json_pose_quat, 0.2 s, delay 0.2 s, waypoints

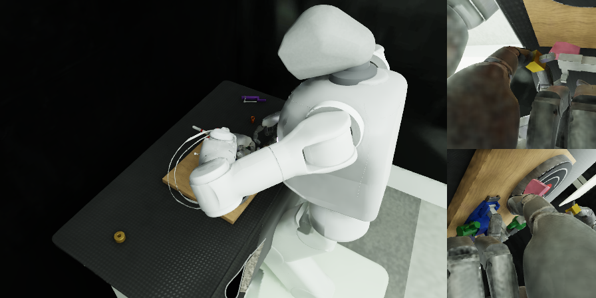R 284 -115 98, 4 62 -78, -98 16 8, 19, tips -41 -83 194, -38 -108 193, -21 -77 97, -3 -80 91, 17 -87 79. L 268 25 142, -32 -17 -93, 40 -92 3, 15, tips -41 88 192, -40 111 192, -20 80 101, 0 82 92, 19 85 84. Camera -75 837 1086, 35 -61 -71, -86 -51 1
{"right": {"position": [0.284, -0.115, 0.098], "rotation": [0.225, -0.602, 0.728, 0.240], "gripper": 0.019, "thumb": [-0.041, -0.083, 0.194], "index": [-0.038, -0.108, 0.193], "middle": [-0.021, -0.077, 0.097], "ring": [-0.003, -0.080, 0.091], "little": [0.017, -0.087, 0.079]}, "left": {"position": [0.268, 0.025, 0.142], "rotation": [0.050, 0.962, 0.200, -0.177], "gripper": 0.015, "thumb": [-0.041, 0.088, 0.192], "index": [-0.040, 0.111, 0.192], "middle": [-0.020, 0.080, 0.101], "ring": [0.000, 0.082, 0.092], "little": [0.019, 0.085, 0.084]}}

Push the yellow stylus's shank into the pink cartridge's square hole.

{"right": {"rotation": [0.225, -0.601, 0.728, 0.240], "gripper": 0.021}, "left": {"position": [0.222, -0.025, 0.072], "rotation": [0.027, 1.000, 0.000, -0.004], "gripper": 0.000}}
